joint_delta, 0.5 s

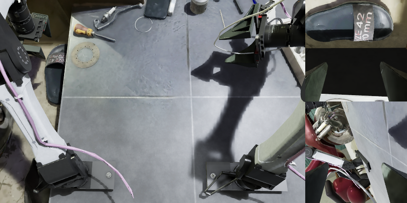R joints -19 114 76 -61 -64 1, 332 -182 124, 22 87 -44, -30 -37 -88, 86. L joints 21 138 110 -62 -14 -66, 417 394 1, -7 23 -97, 100 -5 -9, 87. Camera 1 -3 714, 29 4 -96, 1 -100 -4

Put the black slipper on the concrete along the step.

R500500500500500500501 L490447583406497482501
